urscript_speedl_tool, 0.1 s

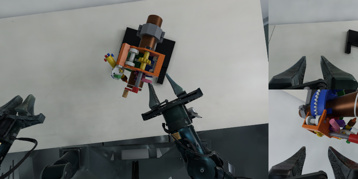R 69 388 27, -33 35 88, -84 31 -44, 50. L -333 404 -22, -7 67 74, 100 1 9, 34. Camera 696, -1 100 2, 100 1 0

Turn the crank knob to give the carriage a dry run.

speedl(in_tool([0.010, -0.023, -0.006, 0.00, -0.01, -0.20]), a=5) # right
rq_move(126) # right
speedl(in_tool([0.000, 0.000, 0.000, 0.00, 0.00, 0.00]), a=5) # left
rq_move(167) # left
